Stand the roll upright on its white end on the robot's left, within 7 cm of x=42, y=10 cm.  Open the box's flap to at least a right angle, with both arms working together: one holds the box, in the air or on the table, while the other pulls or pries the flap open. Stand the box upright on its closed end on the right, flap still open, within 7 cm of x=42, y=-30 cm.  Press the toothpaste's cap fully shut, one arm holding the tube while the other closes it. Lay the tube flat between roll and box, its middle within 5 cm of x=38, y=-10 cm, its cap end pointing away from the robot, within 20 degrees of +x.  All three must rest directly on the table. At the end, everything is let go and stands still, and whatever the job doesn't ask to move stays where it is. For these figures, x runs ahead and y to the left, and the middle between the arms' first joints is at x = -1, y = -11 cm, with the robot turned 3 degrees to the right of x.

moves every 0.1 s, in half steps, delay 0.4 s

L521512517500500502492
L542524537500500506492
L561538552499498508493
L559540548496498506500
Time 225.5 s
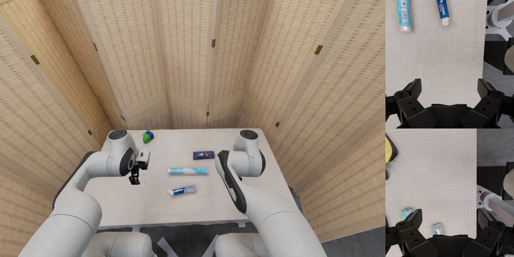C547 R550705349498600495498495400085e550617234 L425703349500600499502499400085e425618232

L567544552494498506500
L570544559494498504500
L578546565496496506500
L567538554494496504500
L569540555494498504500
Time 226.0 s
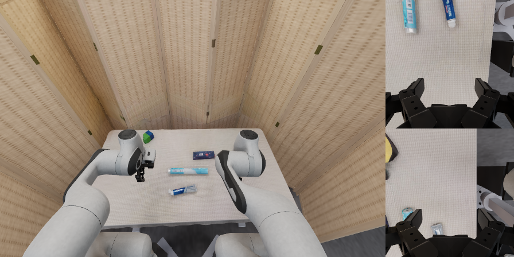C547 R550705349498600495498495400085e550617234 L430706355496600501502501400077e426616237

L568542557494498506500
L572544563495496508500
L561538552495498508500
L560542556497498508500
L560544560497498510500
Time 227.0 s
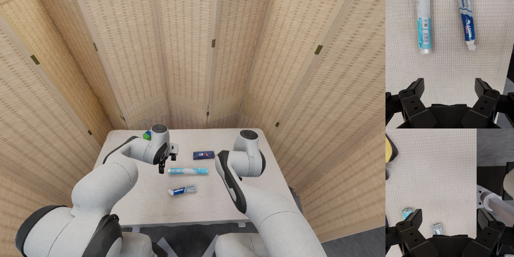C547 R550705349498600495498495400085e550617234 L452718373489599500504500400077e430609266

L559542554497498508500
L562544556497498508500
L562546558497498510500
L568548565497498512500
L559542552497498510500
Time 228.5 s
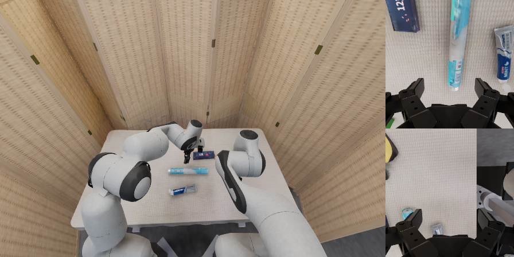C547 R550705349498600495498495400085e550617234 L483736400476597499505500400077e439622310

L562548566499496514500
L550540557499496512500
L554544560499496514500
L554546564501496514500
L560546566501498516500
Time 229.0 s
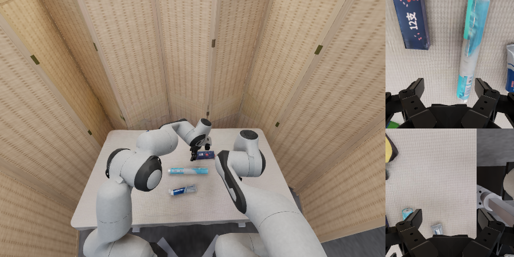C547 R550705349498600495498495400085e550617234 L492742408473596498505499400077e444631321

L552542558501498514500
L549540553501498512500
L541536549501496512500
L535530546501496512500
L529526542503498510500
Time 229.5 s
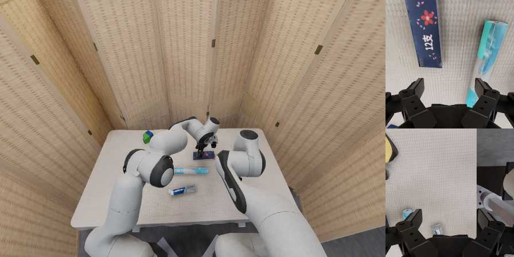C547 R550705349498600495498495400085e550617234 L502748417468595497506498400077e453644330

L526522536503500510500
L520520529501500508500
L514516525501502508500
L513516523501502508500
L513514523501502508500
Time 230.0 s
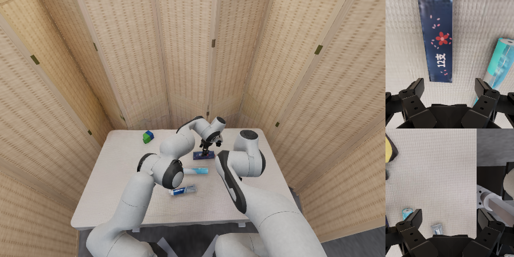C547 R550705349498600495498495400085e550617234 L511753424465593496508499400077e462661335

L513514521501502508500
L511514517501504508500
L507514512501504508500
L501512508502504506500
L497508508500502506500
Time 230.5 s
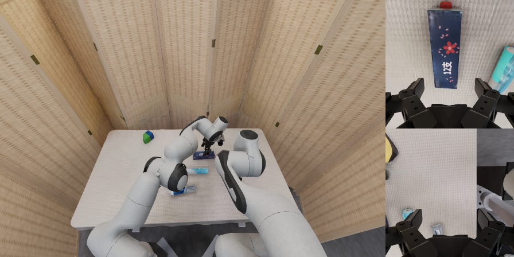C547 R550705349498600495498495400085e550617234 L514755427463593496509499400077e466670336

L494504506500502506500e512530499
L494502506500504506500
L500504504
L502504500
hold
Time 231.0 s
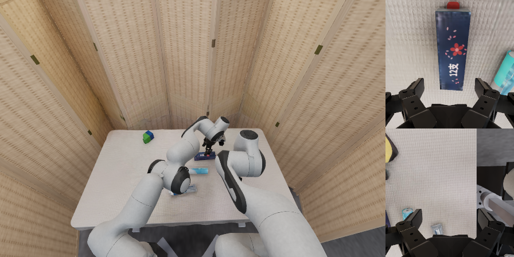C547 R550705349498600495498495400085e550617234 L515756429463593496509499400077e468676337

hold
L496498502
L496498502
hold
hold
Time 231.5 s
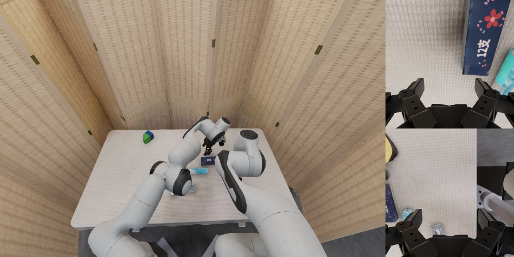C547 R550705349498600495498495400085e550617234 L515757429461592497507499400077e470679336

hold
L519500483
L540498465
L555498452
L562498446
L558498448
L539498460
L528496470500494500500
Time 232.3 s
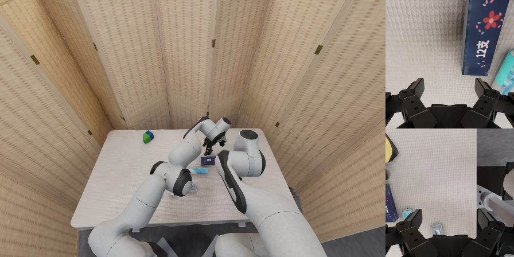C547 R550705349498600495498495400085e550617234 L516757429460592497506499400077e470680336

L522496475500492498500
L520496475500492498500
L522496475500494498500
L524496476500494498500
L524496474500494498500
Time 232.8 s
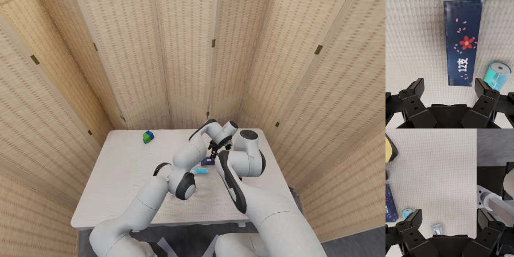C547 R550705349498600495498495400085e550617234 L525757421459591498504500400077e474680333

L524496474498494498500
L522496475498494498500
L517496479498494498500
L513496485500494498500
L511498489500494496500
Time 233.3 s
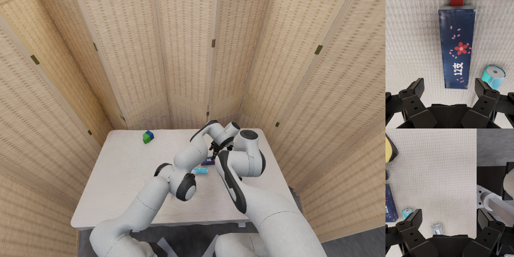C547 R550705349498600495498495400085e550617234 L528757419459591498505500400077e476680332

L509498489500494496500
L509498489500494496500
L509498489500494496500e498492500
L509498491498494496500e498492500
L504498494e498492500
hold
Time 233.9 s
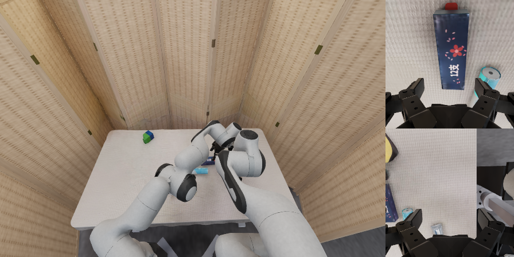C547 R550705349498600495498495400085e550617234 L529756418459591498505500400077e476680331

hold
hold
hold
hold
hold
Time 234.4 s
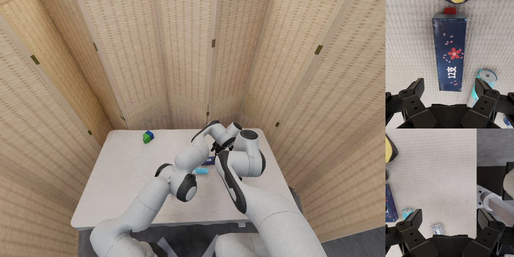C547 R550705349498600495498495400085e550617234 L531756417460592497507500400077e476679331

hold
hold
hold
hold
hold
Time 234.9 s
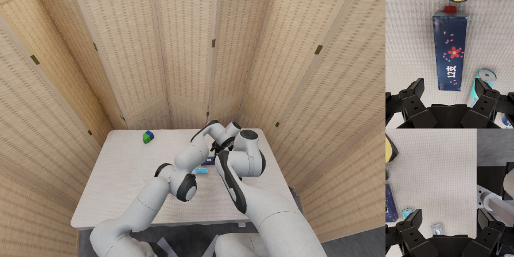C547 R550705349498600495498495400085e550617234 L530756417461592496509499400077e476679332

hold
hold
hold
L488528499
L476556498
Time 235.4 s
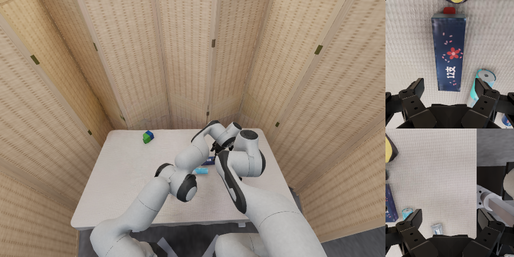C547 R550705349498600495498495400085e550617234 L530756416461592496508500400077e476679331

L474558496
L464564494
L462564494
L468552494
L474542494
L484522495502496502491
L494508496504498502491
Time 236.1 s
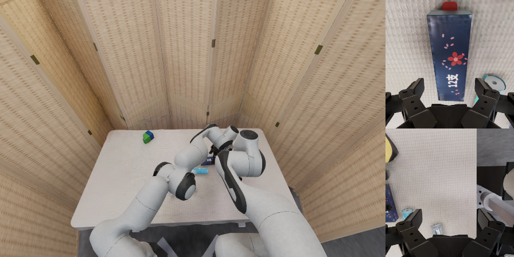C547 R550705349498600495498495400085e550617234 L528764417461592497506499400077e475678332

L500498496504498502492
L502494498
L502494498
hold
hold
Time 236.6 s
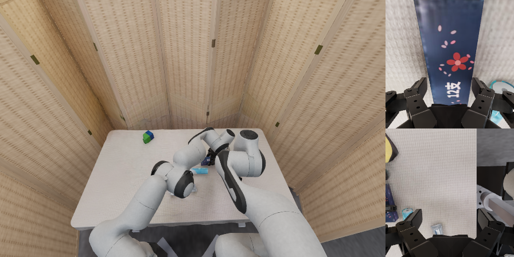C547 R550705349498600495498495400085e550617234 L523773416461592495507498400068e473677334

hold
hold
hold
hold
hold
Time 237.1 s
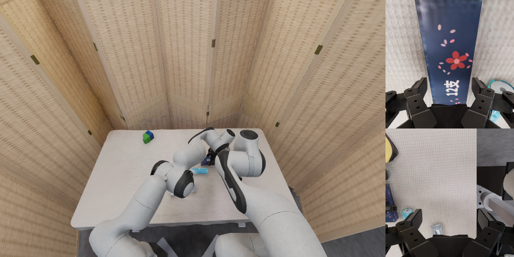C547 R550705349498600495498495400085e550617234 L523772416461592496508499400068e473675334

L498500502500500500460
L498502502500500500460
L498502502500500498460
L498502502500500498460
L498502502500500500460
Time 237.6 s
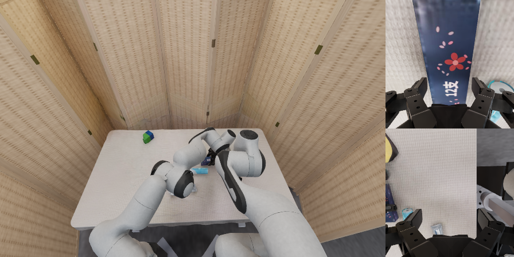C547 R550705349498600495498495400085e550617234 L524772416460592497507500400068e473675333

L498502502498500500460
hold
hold
hold
hold
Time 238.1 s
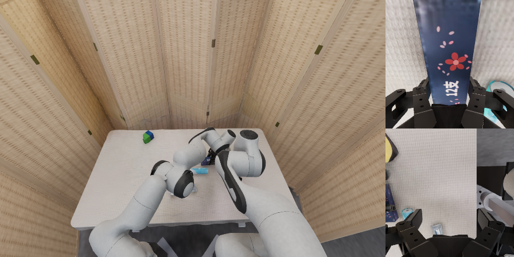C547 R550705349498600495498495400085e550617234 L524772416460592497507500400051e473675333

R500500502500500502460 L498472500
R500502502500500502460 L498442500
R500502504500500504460 L500412500
R500502504500500504472 L502414498
R499506510501502514488 L505404492498502496490
R497510518503504522500 L505404486496502494490
R497510520502504524500 L503420482497502492490
R496516526502504532500 L502438468493504482490
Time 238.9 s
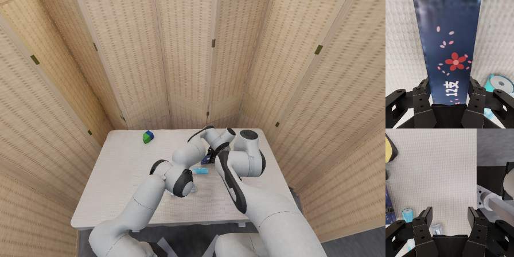C547 R550705349498600495498495400050e550617234 L523767417460592497508500400051e472673333

R494522530502502536500 L505458456490506469490
R492524536503504542500 L508478444489506455490
R491526540503504542500 L504488436487506449490
R493524542501504542500 L499492430487506447490
R493524542501504542500 L497492428488506445490
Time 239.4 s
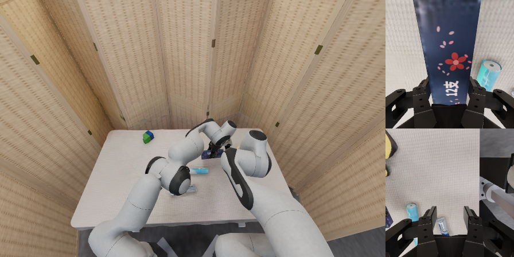C547 R550705350488599497495497400042e551617234 L524753418463593499508502400051e469664332

R493520544501504542500 L499492426490506445490
R495520546503504542500 L501490428490506445490
R497520546503504540500 L502490432492506445490
R497520546503506540500 L504490436492506445490e433446476
R497522546503506540500 L506492440493504447490e435458482
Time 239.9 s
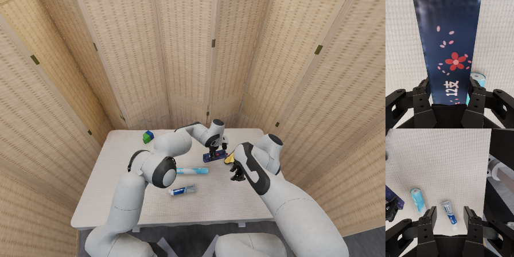C547 R550709355460592501492497400042e556614241 L528751411497600494503495400051e454647331

R497520544503504540500 L504492442493504447490
R499520542501504540500 L506492444495504448490
R499518542501502542500 L505492448494504445490
R499518542501502542500 L505494452494502445490
R501520542501502540500 L509498456494502445490
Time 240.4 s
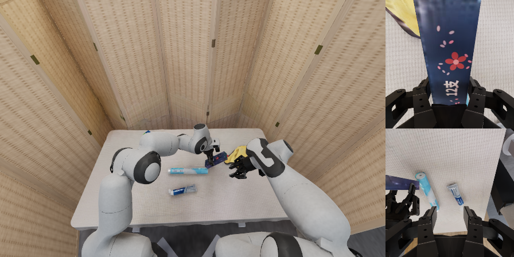C547 R549712361437578507487498401042e561612252 L530751400531594488495489401051e440638329

R501522542501502540500 L517502459494502443490
R501524544501502540500 L521504461492500441490
R501524544503504540500 L524506464490500439490
R503526544503504538500 L524506466490500439490
R505528544503504538500 L524510470490498443490
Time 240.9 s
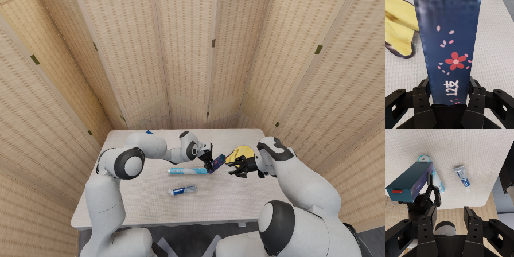C547 R549714367419558511484496401042e563610267 L531749390559579483487489402051e424638331

R505526542503504538500 L524516476491498447490
R507526543503504538500 L523524481491496457490
R509526539504504536500 L523528487492496465490e460598527
R510524531504502528500 L520526493494494476490
R508522527503502522500 L518522499495494484490
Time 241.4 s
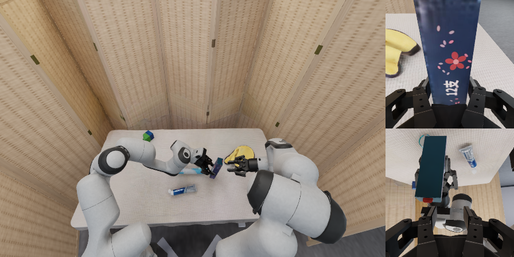C547 R548715372408537516481494402042e561612285 L532749383578559478480490403051e407650337

R504514524503500518500 L514520507497494492490
R501508522503500518500 L509520511496496494490
R501504522505502516500 L507524512498496496490
R501506520505502516500 L507528512498496496490
R501508518505502516500 L507532511496496496490
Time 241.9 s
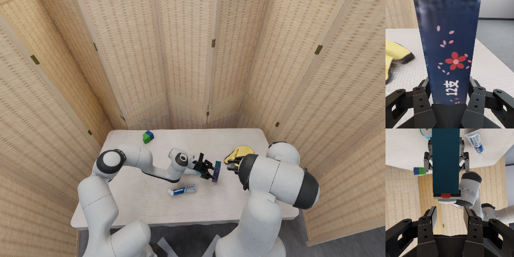C547 R549719377403518519479491403042e560618305 L534754379587542475477491403051e398666342

R501508516503500512500 L509530511496496496490
R501508514503500508500 L511526511496496496490
R501506512504500506500 L511522511496496496490
R501504510504500506500 L511520511498496496490
R501502510504500506500 L511518511
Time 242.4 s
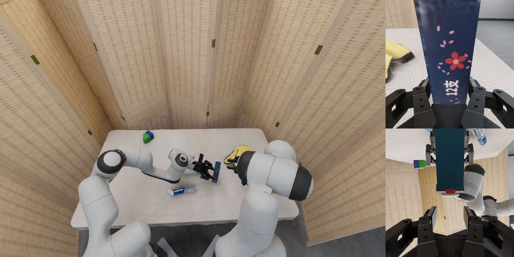C547 R549719379402509520479490403042e560622311 L534755379588542476477492403051e397667342

R501502508504500504500 L511516509
R501506508 L510512507
R500506504 L508508505
R500504502 L502502502
hold
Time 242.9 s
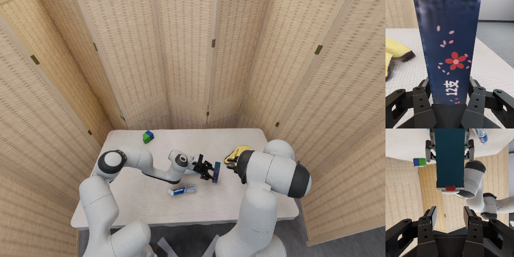C547 R549720380402506520479490403042e561623314 L534757379588540476478491403051e397669343

L496496500
R500496500 L496496500
R500496500 L496496500
R500496500 L496496500
R500496500 L496496498
